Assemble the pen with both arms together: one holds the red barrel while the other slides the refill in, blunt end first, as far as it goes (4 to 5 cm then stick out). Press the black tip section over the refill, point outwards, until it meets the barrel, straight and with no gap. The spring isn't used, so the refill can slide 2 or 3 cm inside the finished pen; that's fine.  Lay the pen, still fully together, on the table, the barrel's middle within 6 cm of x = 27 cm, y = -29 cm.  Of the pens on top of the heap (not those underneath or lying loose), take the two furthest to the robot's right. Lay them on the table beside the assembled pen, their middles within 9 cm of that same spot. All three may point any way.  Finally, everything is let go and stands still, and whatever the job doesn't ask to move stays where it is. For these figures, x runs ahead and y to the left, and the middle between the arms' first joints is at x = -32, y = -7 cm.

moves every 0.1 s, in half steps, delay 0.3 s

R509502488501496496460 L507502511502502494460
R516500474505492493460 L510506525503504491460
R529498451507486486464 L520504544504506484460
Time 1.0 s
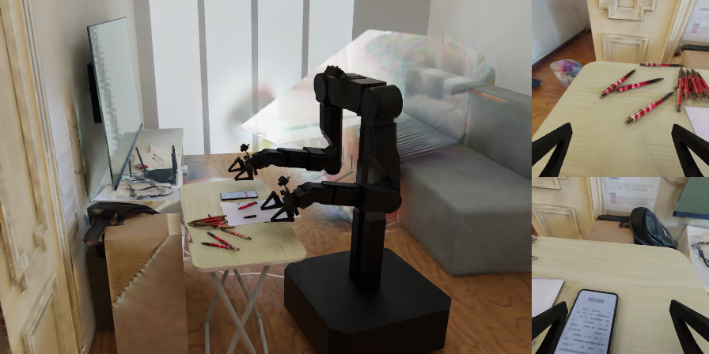C520 R461679747412537470466497594099e571675798 L498676637412534468465499594099e615676669

R539492429509480482485 L529510561506508477479
R548484409509476480500 L533508578509510476495
R548480398509474480500 L534504587510512474500
R545472395507474481500 L535502585509512476500
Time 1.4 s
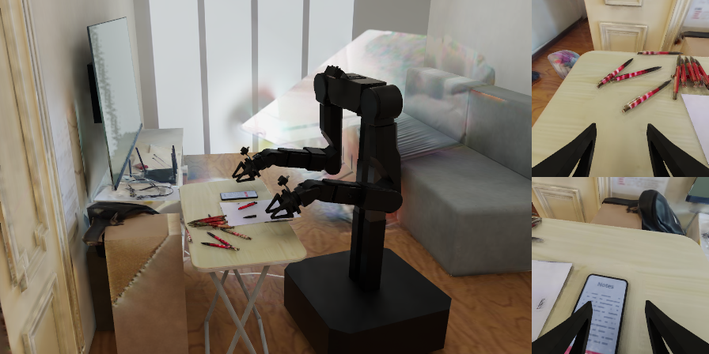C520 R466683743419550468460496592050e570675797 L501678641415544470467500594047e616676670

R541476404507476481500 L532502576506510477500
R534480419508476484500 L529504568508508479500
R529484425508476484500 L523502566509508482500
R519490437504484489500 L522502557506508483500e501500504
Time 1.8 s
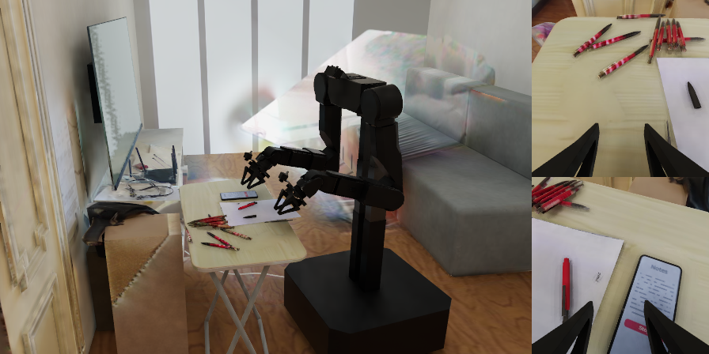C520 R477685726438568461445497583049e566676791 L509681655425563478473501596044e619676674

R516494440498490493500 L518500549505506487500e499500497
R510514455500494494500e479498486 L516502538502506488500
R501524468e478498501 L516504527502506490500
R492520482 L511502521501504492500
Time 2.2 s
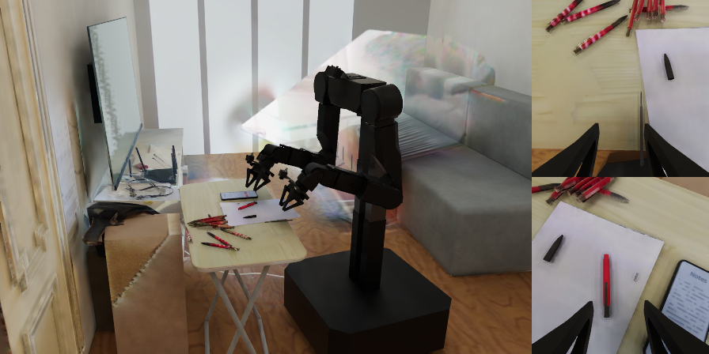C520 R483683714450576458435499576049e560677785 L513682667434574485478500598044e618676677

R489516494 L510502519
R490508498 L506500513
R492500497 L504500512e503500492
R492496497 L503500510e501500492
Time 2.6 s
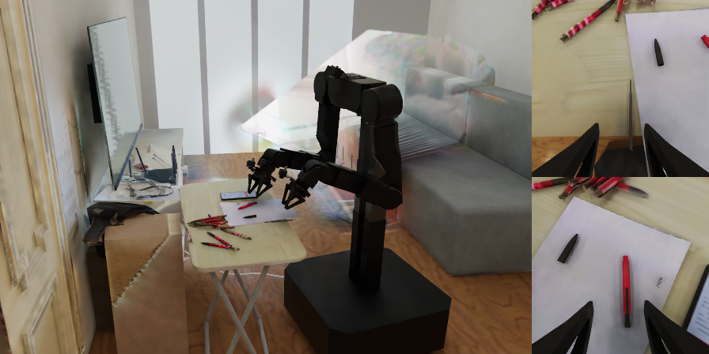C520 R485687709454577457433501574049e559677783 L516683671439578487480501598044e618676677

R492496497 L502498507
R492496497
R492496497
R494496500
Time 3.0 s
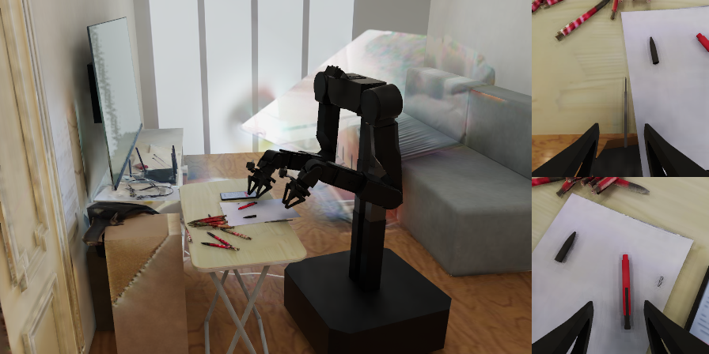C520 R485688709454578457433501574049e559677783 L516683673439578488481500598044e618676677

R496498501
hold
hold
hold
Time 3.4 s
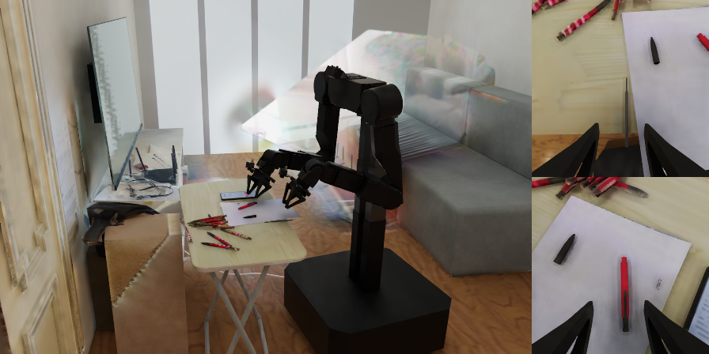C520 R484688709453577457433500574049e558677783 L516683672439578488481500598044e618676677

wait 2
R489508494499500502488
R482518491499500502488
R478530490501500498493
R476534489
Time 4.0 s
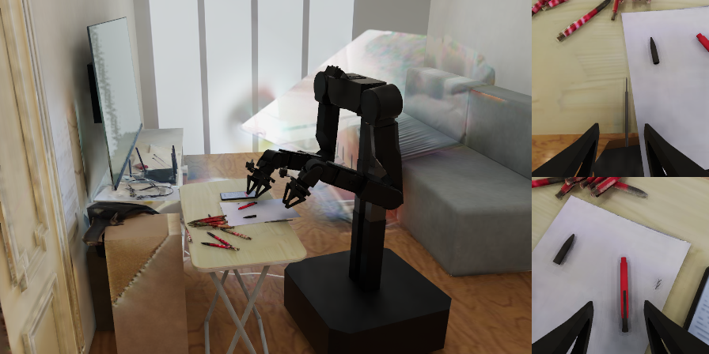C520 R483688708453577457433500574046e557677783 L516683672439578488481501598044e618676677

R480532491
R486526493e478496501
R492524493e483496505
R494522494
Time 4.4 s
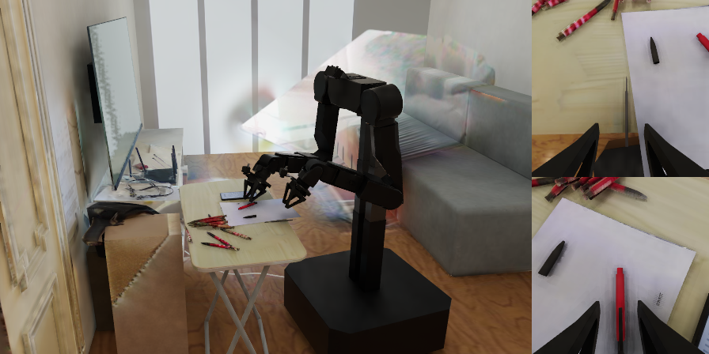C520 R479692706452576457433500574036e554676782 L516683672439578488481501598044e618676677

R495522496
R499518496
R499510496
R501502496
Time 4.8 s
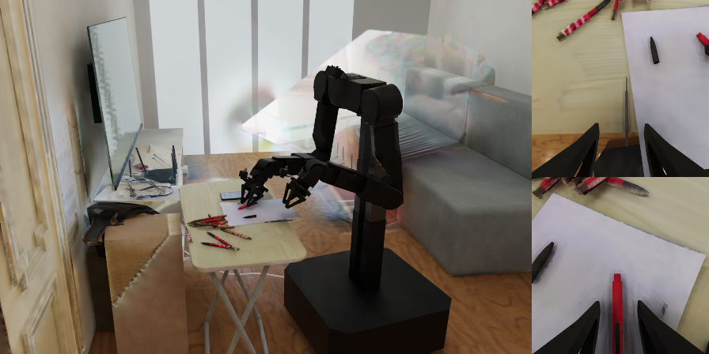C520 R477697705452577457433500574036e552676783 L516683672439578488481501598044e618676677

R501500496
R501500496
R503500497
R503500497
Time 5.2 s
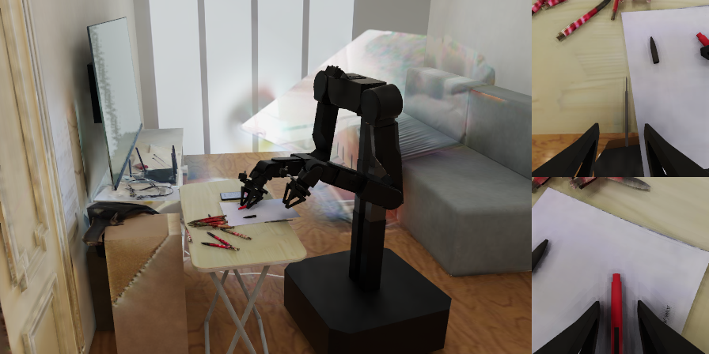C520 R476698705452577457433500574036e551676783 L516683672439578488481501598044e618676677

R503500497
R503500497
R503500497
R503500497
R503500497
R501500496
R503500497
hold
R501502498
R501502498
R503502499500500500463
R503502499500500500463
R503502499501500498478
R503504499501500498491
R501502498500500500491
R500502500500500500491
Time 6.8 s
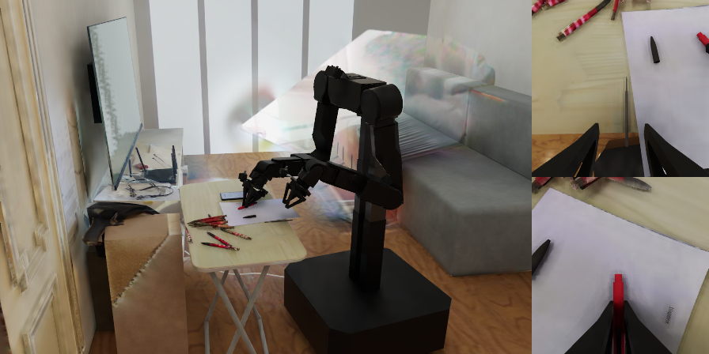C520 R476698705452577457433500574010e551676783 L516683672439578488481501598044e618676677

R502484501
R502464501
R510446508492504497491 L495504509
R517432517482506498491 L492508516e491502497
R541440547468516495491 L490520516e492500493
R566460577458524487491 L487530506
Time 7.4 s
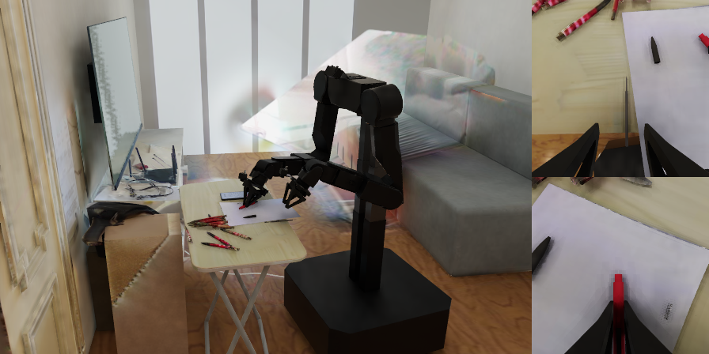C520 R478697705455579458433501574009e552676783 L516683672439578488481500598044e618676676

R586484591458526481491e636502566 L491534495
R578478590459526483491e628490563 L492528497
R560468581465522491491 L494516498
R552472579469522491491 L497510497
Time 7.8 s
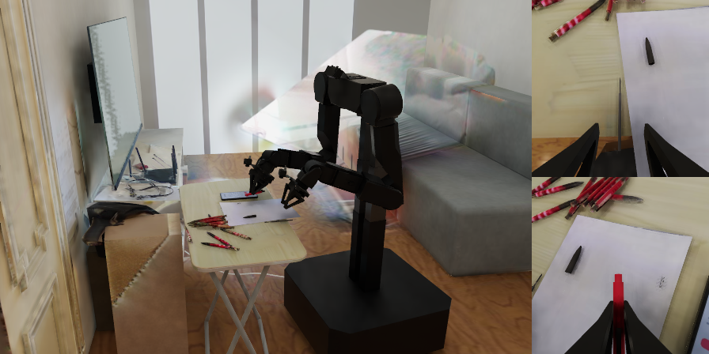C520 R486686712456570444442525577009e564677787 L515685675438577488481500598044e618676676

R550482567474518490491 L495506496
R543484563479516492491 L496506499
R535488549484512492491 L497506497e493500485
R529488543487512495491 L497508497e493500483
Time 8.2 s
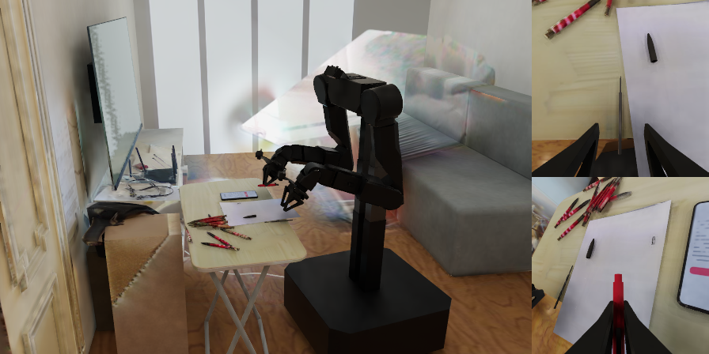C520 R498681724453557432456551574009e584674797 L515687675438578488481500598044e618676676

R521490531491508497491 L496506499
R519496528495506496491 L495506502
R510498519 L493506502
R507498515 L495506502
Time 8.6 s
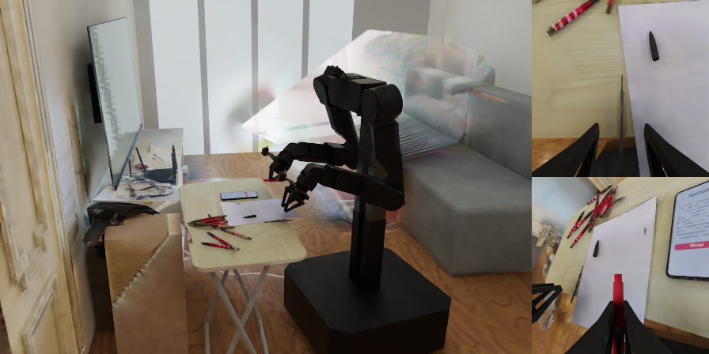C520 R504679731451550429464562569009e595671801 L515687674439578487481501598044e619676674

R507500511 L495506502
R507500511 L495506502
R507500511 L495506502
R507500511 L495506502
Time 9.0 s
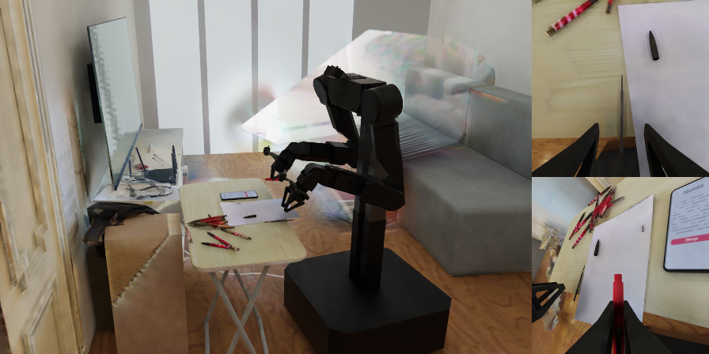C520 R505679733451550429465564569009e598670801 L515687674439578487481501598044e619676674

R507500511 L495504502
R505500510 L494500500
R500498506 L494498500
R499498502 L496498499
hold
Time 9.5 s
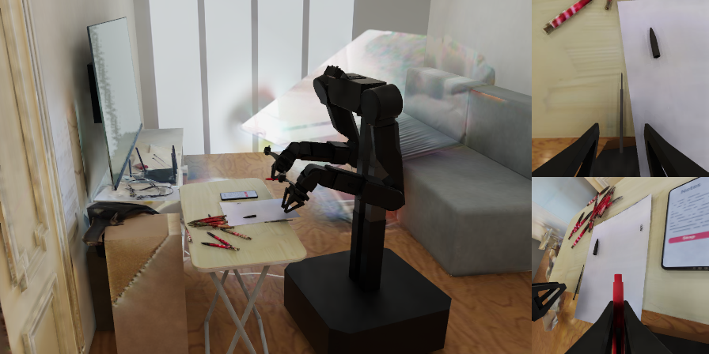C520 R506679734450550429466564569009e599669802 L515688674440579488481501598044e619676674

hold
L485506495503500499469
L471512492503500499469
L457518482498500499482
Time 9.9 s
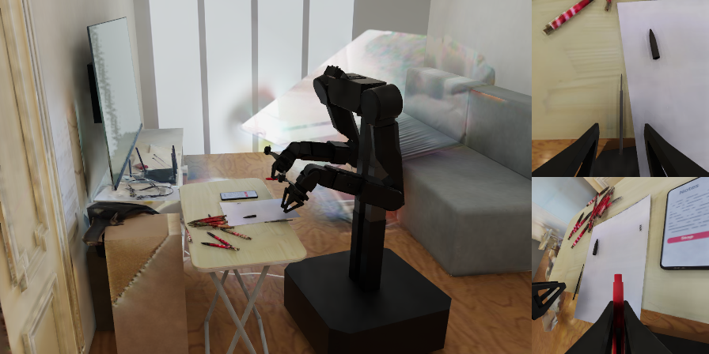C520 R506679734450550429466564569009e599669802 L515688674439579488481501598044e618676673

L454524481
L464528483
L473530486
L487526495
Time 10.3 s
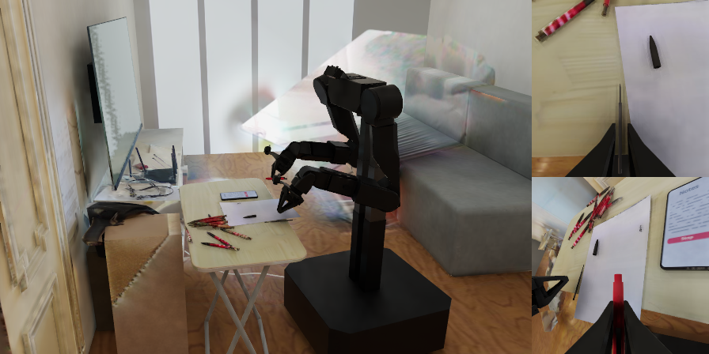C520 R506679734450550429466564569009e599669802 L509690673439579489482500598012e613677672

L491520497
L494508498
L496502499
L496498501
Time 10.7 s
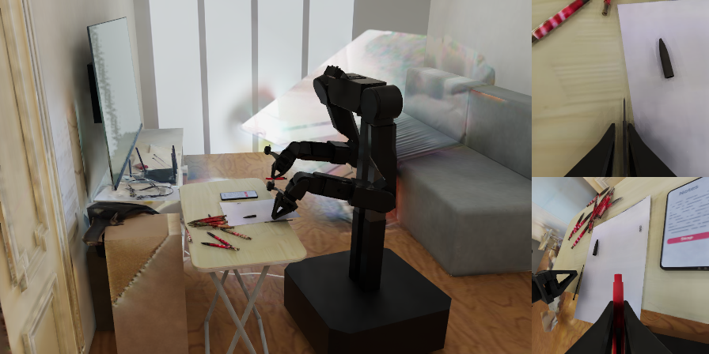C520 R506679734450550429466564569009e599669802 L505696671440579488482501598012e610677670

L496498501
L496498501
L496496499
L496496499
L496496499
L497496501
hold
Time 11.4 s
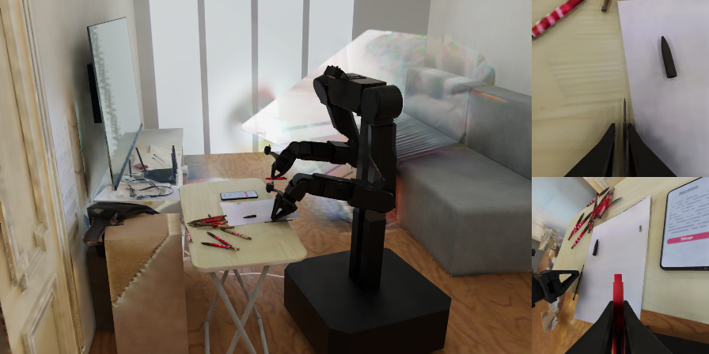C520 R506679734450550429466564569009e599669802 L504697671440579488482501598012e609677671

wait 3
L498504499
L499510497
L501514498
L502514501
L502514501
L502512501
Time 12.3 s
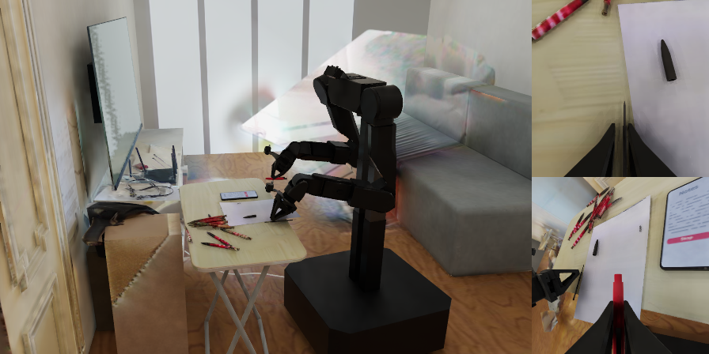C520 R506679734450550429466564569009e599669802 L504697671439579488481500598012e609677671

L502508501
L502506501
L502504501
L502504501
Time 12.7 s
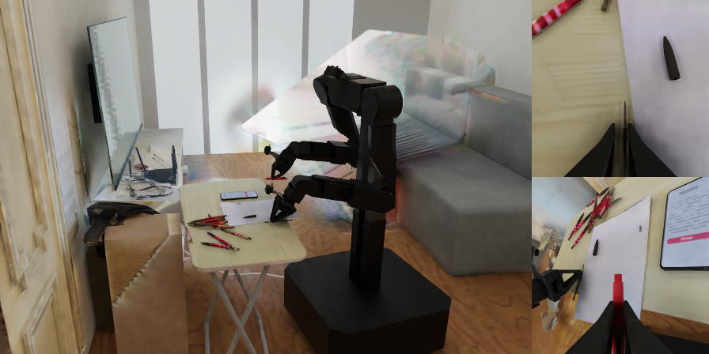C520 R506679734450550429466564569009e599669802 L503698671440579488481500598012e609677671

L502504501
L502504501
L502504501
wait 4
L502504501
L502506501
L502504501500500500487
L502502501500500500487
hold
hold
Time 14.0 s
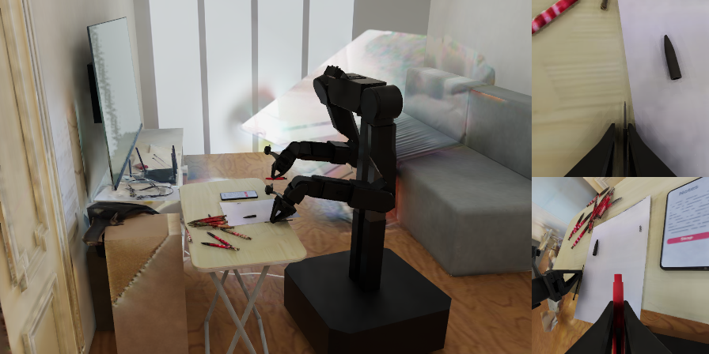C520 R506679734450550429466564569009e599669802 L503699671439579488482500598008e609677671

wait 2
L500482500
L500462500
L490444511506500506498
L474428520512498513498
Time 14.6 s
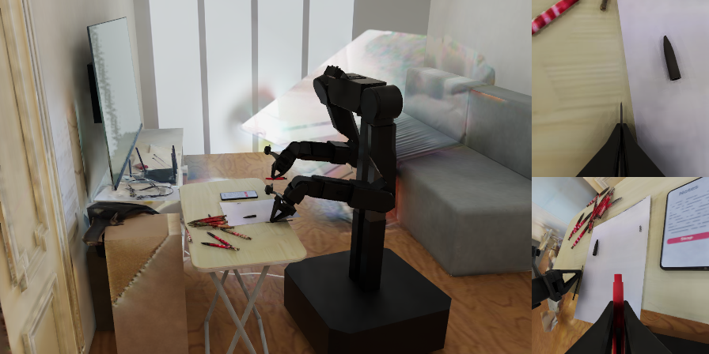C520 R506679734450550429466564569009e599669802 L503699671440579489482500598002e609677671

L449430545531498520498
L433438563546496525498e453502525
Re496498511 L430450568551494525498e451502529
Re496498511 L430456570549498524498
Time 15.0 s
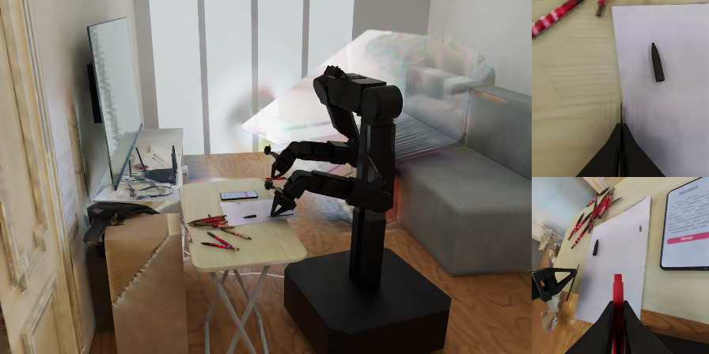C520 R506679734450550429466564569009e599669802 L502693675439579496482491598002e607677673

L432466577552496521498
R505500498 L430466575553496519498
R505500498 L434468570549498518498e456496516
R503502497 L439472563545496516498e460494498
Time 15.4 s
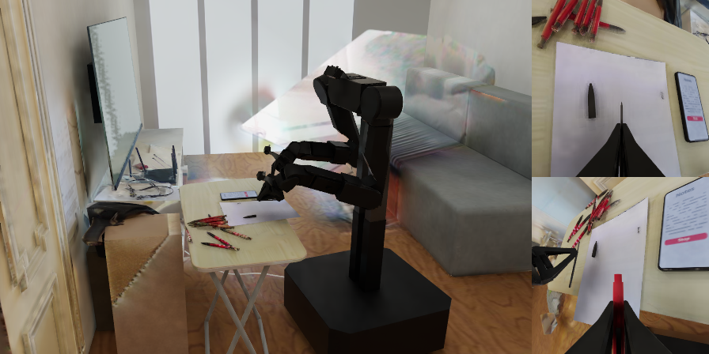C520 R505678735449550430467564570009e599669802 L489682690426564521484452586002e598678680

R503502499 L454482551533500514498
L462490546534500512498
R500502489 L470488542532500512498e483498500
R495504479 L476490530528498510498e485498482
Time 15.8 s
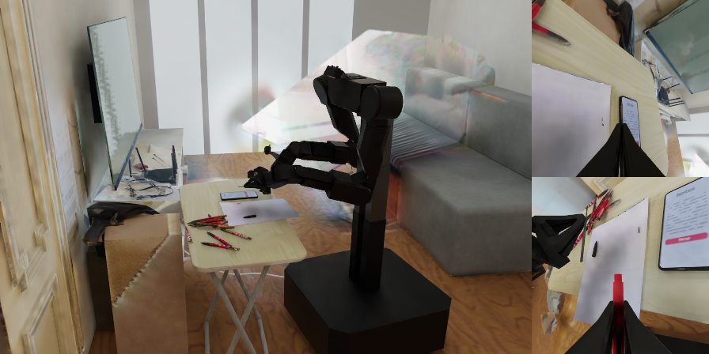C520 R505678735449550430467564569009e599669802 L476675703417541538491423563002e591677686

R488500474 L487496523507502505498
R479498475 L493502525
R475492476 L500496523e493500472
R478496477 L507492515e499500457
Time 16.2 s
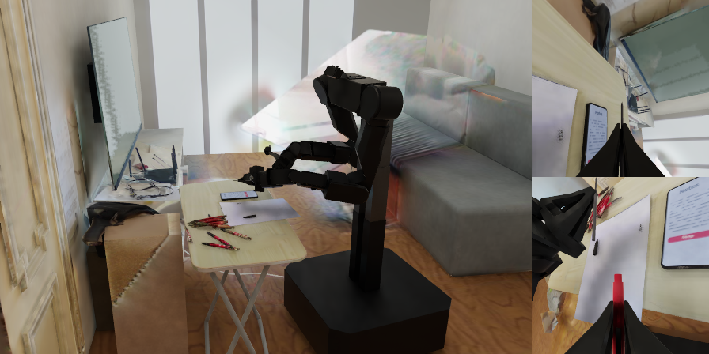C520 R506679734450550430467564569009e598669802 L470672711414524544497410543002e588676687

R486502484e477508498 L511494506495504502498
R488502487e480506501 L506496489
R491500488 L501488496
R488500493 L501488498
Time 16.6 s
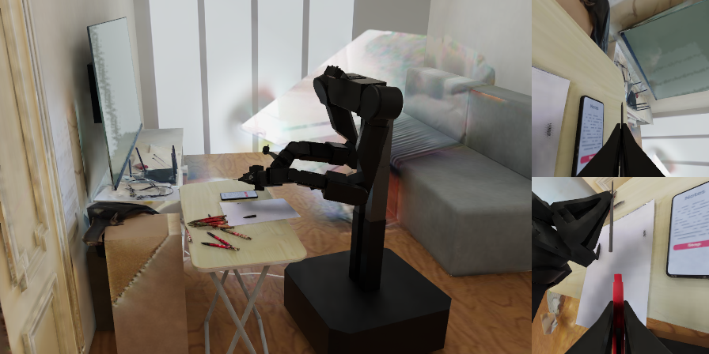C520 R504678731449550430466564569009e596671800 L471673716415525546496410543002e587676684

R489500494 L503488499
R489500494 L503488499
R489500494 L501490498
R489500494 L501490498
R489500494 L503490499
R491500495 L503490499
R494502498 L503490499
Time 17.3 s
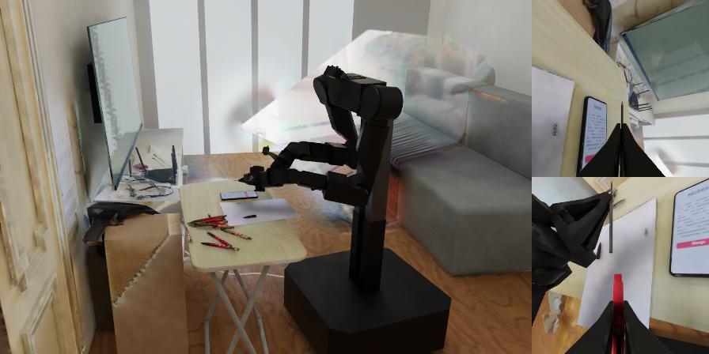C520 R504678730450549429467564569009e595671800 L471673715414526545496410543002e587676683

L501490498
L501490498
L501494496
L501494496
